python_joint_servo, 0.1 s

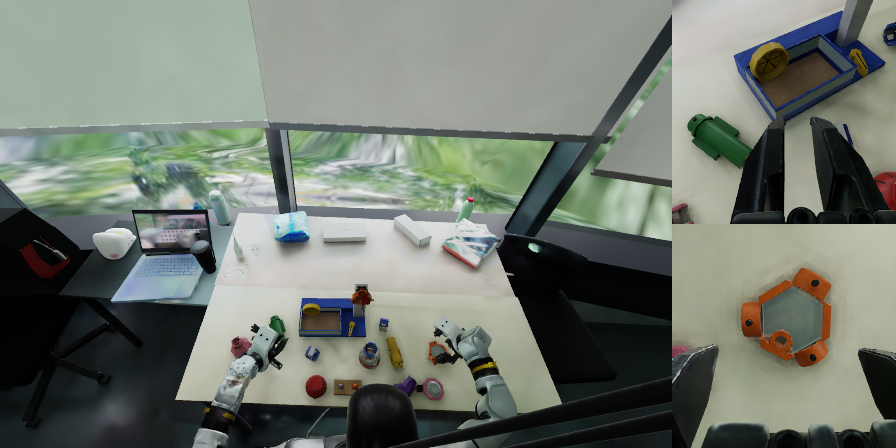R joints -64 -67 54 25 23 47 65, 322 -262 61, 18 20 -96, 72 -70 -1, 80. L joints 23 83 31 -18 -74 29 -24, 290 235 159, 75 -44 -49, -50 -87 0, 13. Camera -73 66 1016, 70 4 -71, 6 -100 0
right.servo_j([-1.121, -1.177, 0.947, 0.435, 0.403, 0.821, 1.141])
right.gripper.move(0.080)
left.servo_j([0.396, 1.447, 0.537, -0.308, -1.291, 0.503, -0.422])
left.gripper.move(0.013)

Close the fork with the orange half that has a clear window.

right.servo_j([-1.103, -1.157, 0.940, 0.449, 0.407, 0.810, 1.113])
right.gripper.move(0.081)
